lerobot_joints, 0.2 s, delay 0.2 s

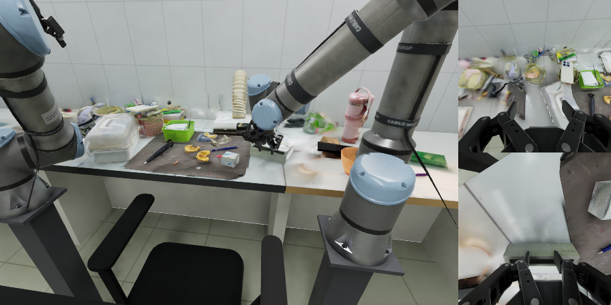R joints -25 -90 -137 -42 68 -93, 369 -263 47, 35 -15 -93, 39 92 -1, 50. L joints -45 -52 -110 -85 71 42, 374 556 423, 50 2 -87, -2 -100 -3, 88. Camera -445 -232 484, 86 13 -49, 15 -99 0
{"right_j1.pos": -24.9, "right_j2.pos": -90.4, "right_j3.pos": -137.0, "right_j4.pos": -41.9, "right_j5.pos": 67.6, "right_j6.pos": -92.7, "right_grip.pos": 57, "left_j1.pos": -45.3, "left_j2.pos": -52.4, "left_j3.pos": -109.7, "left_j4.pos": -85.0, "left_j5.pos": 70.5, "left_j6.pos": 41.9, "left_grip.pos": 100}

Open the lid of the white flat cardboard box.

{"right_j1.pos": -26.5, "right_j2.pos": -88.1, "right_j3.pos": -134.8, "right_j4.pos": -45.9, "right_j5.pos": 67.7, "right_j6.pos": -94.4, "right_grip.pos": 57, "left_j1.pos": -45.3, "left_j2.pos": -52.4, "left_j3.pos": -109.7, "left_j4.pos": -85.0, "left_j5.pos": 70.5, "left_j6.pos": 41.9, "left_grip.pos": 100}
